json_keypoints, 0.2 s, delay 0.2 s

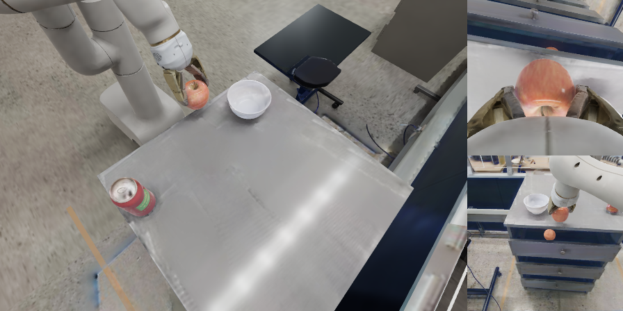R 606 -64 82, 42 3 -91, -9 100 0, 77. Camera 975 -321 545, -30 35 -89, 75 67 1
{"arm": {"points": [555.4, -67.9, 190.6, 610.2, -112.4, 82.0, 601.6, -15.5, 81.6]}}

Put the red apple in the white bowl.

{"arm": {"points": [599.1, -26.6, 224.1, 653.2, -49.3, 115.7, 647.2, 6.5, 115.5]}}
